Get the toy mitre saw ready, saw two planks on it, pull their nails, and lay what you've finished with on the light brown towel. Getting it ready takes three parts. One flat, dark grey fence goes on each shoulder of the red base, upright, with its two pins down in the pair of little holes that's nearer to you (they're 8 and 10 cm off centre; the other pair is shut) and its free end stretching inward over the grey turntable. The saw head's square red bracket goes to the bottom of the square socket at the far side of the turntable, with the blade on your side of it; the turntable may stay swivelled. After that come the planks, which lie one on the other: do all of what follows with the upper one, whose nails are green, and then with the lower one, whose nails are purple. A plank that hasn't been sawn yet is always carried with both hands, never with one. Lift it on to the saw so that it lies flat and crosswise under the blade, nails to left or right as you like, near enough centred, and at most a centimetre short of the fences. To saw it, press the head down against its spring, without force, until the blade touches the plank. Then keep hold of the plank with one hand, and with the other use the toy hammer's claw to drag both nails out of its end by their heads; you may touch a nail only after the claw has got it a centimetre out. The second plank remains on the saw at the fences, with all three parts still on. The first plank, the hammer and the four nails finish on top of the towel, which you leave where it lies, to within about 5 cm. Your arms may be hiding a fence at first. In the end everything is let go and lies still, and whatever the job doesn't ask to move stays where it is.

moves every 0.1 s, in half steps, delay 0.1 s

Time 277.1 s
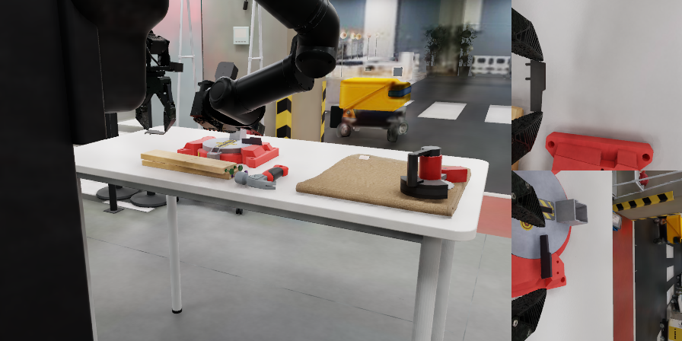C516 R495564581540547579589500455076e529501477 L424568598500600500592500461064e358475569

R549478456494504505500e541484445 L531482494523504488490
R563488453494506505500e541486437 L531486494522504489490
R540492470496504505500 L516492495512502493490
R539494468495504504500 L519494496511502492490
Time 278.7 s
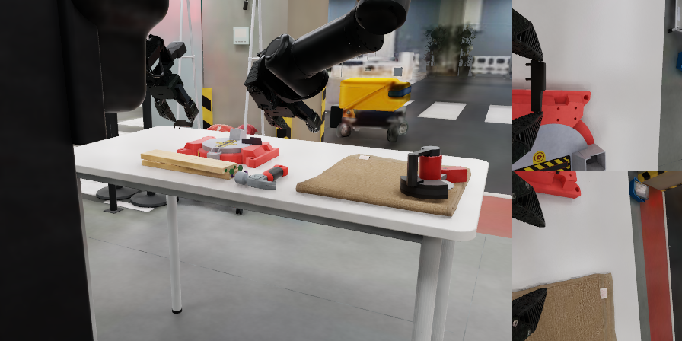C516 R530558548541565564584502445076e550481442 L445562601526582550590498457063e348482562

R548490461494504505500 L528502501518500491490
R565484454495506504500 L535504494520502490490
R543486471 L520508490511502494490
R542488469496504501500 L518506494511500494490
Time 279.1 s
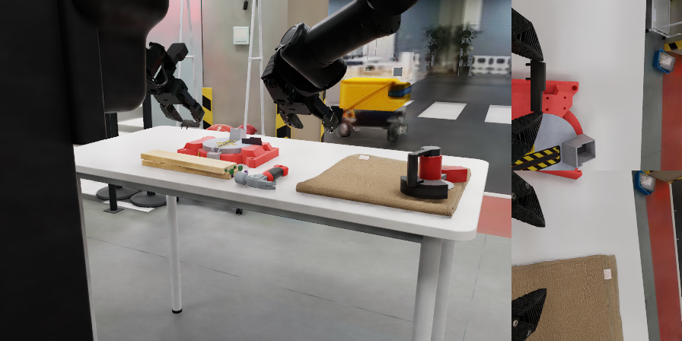C516 R539556541540568561582502443076e551474433 L451562602531574560590498456063e349486561

R547490463494504505500 L524500502518500491490
R564484455494506505500 L528506497520502490490
R544488469 L514508495511500494490
R546486471496504501500 L514508495511500494490
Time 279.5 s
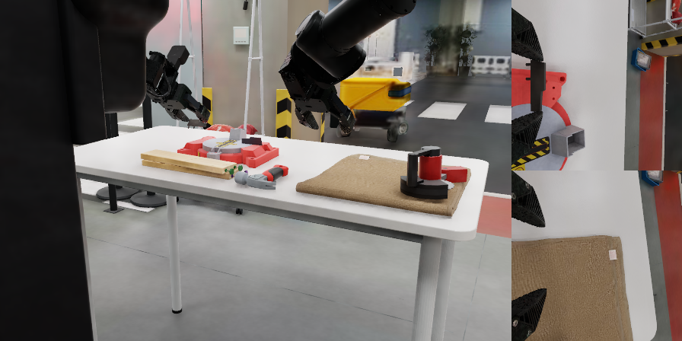C516 R548555533540572557581502441076e551467425 L455562602535564568589498455063e351491560

R548488461495504504500 L520500503518500491490e510534483
R565484454494506502500 L520508497520500490490e512540479
R546490468496504501500 L510508497512500493490
R546486471496504501500 L510508497512500493490
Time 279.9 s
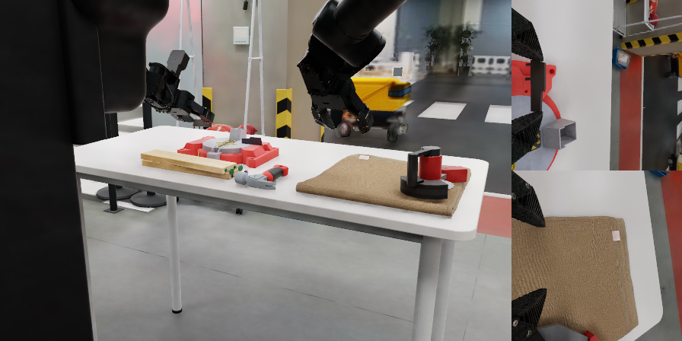C516 R556554525539576553579502439076e549461418 L459561603539553575589499455063e354497557

R551488462495504504500 L516502501518500491490
R568484454494508502500 L516508495518500491490
R547488470496506501500 L508508497511500494490
R546488471497504502500 L509510498511500494490
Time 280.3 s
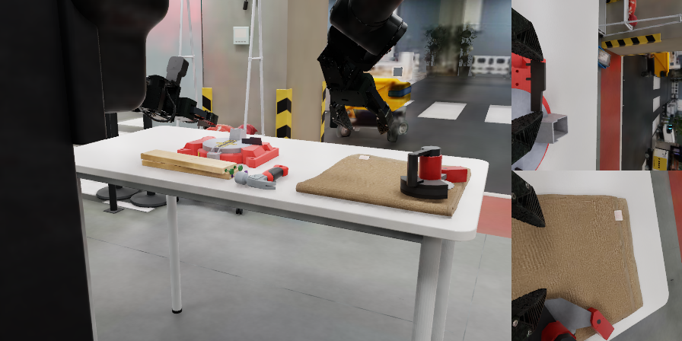C516 R565553517538579548577501436076e547456413 L463561603542541581589499454063e356501555

R550490460495504504500 L513504500517500492490
R569484451494508502500 L515512496517502492490
R544488469497504502500e494474489 L506512498509500496490
R547486470496504501500e495472494 L502520499
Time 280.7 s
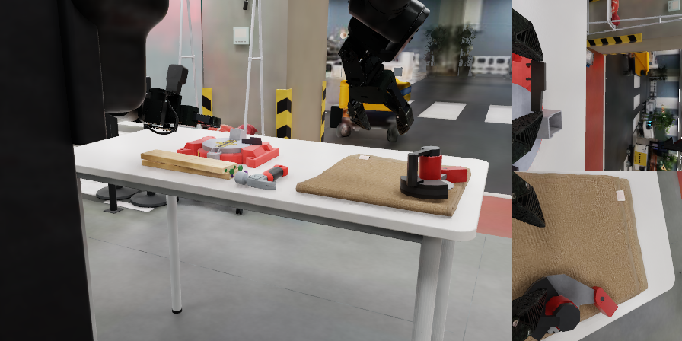C516 R574552510537582544575501434076e545452409 L465562604545530584588499453063e359506552

R551492457492504503500 L502522499503500498490
R563488451492506503500 L502528499
R545490467496506501500 L498524497
R541492475497504500500 L500510497
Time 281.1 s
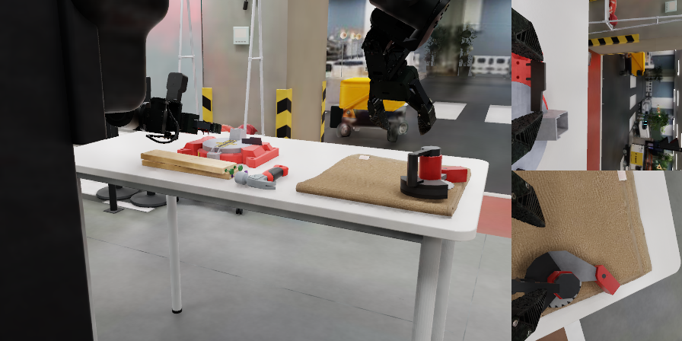C516 R583551502536585539574500432076e544448408 L465566604545528585589499454063e361508551

R536496475497502502500
R541496472497504502500
R533494480
R524496485498504501500
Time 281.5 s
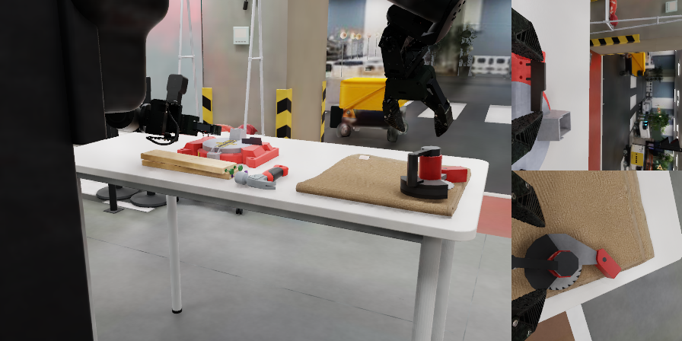C516 R589551497535586537573500431076e544448407 L465566604545528585589499454063e362509550

R515502494
R510508500
R505512504
R506514501
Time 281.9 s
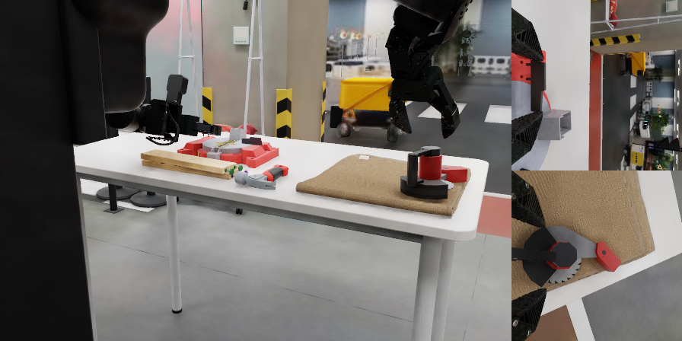C516 R591552496535587536572500430076e544448407 L465566604545528585589499453063e362509550

R504514502
R506514501
R504508502
hold
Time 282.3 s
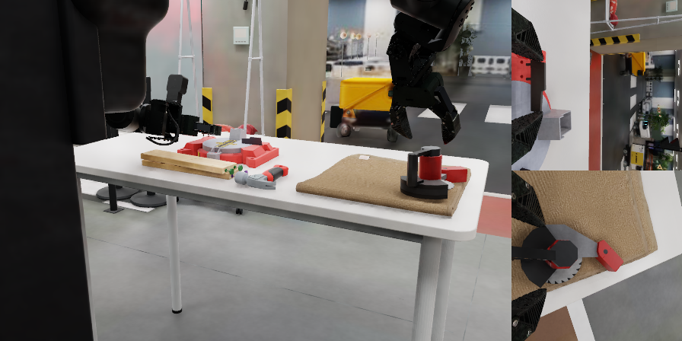C516 R592555496535587535572500430076e545449408 L466566604545528585588499453063e362509550

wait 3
L497502500
L493506498
L494508499
L496508501
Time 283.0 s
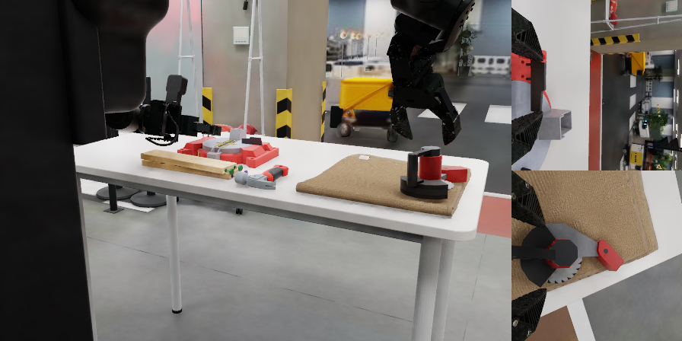C516 R592555496535587535571500430076e545449409 L465567603545528585588499453063e362509550

L496510501
L499510498
L499510498
L500508500
